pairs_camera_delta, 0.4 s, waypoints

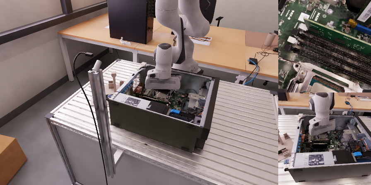R 134 7 1089, 0 89 46, -100 -2 4, 76. Camera 702, 0 -81 -59

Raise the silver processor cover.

position x=+0 y=+11 z=+0 rotation rx=-1.4 ry=+1.4 rz=-1.4 grip=+2
